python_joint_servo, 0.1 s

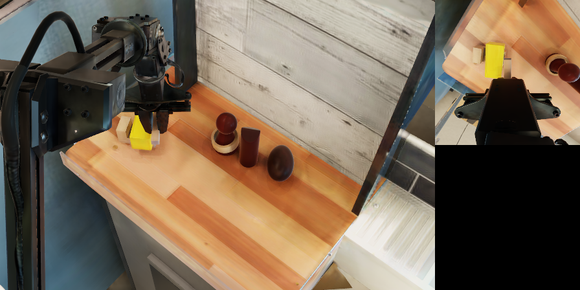R joints 33 37 -4 1 58 -10, 326 214 76, -2 -1 -100, 68 -73 0, 10. Camera 38 -166 672, 43 40 -81, 68 -74 0
arm.servo_j([0.581, 0.644, -0.077, 0.012, 1.011, -0.173])
arm.gripper.move(0.010)

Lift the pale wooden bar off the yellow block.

arm.servo_j([0.509, 0.615, 0.005, 0.019, 0.965, -0.310])
arm.gripper.move(0.000)
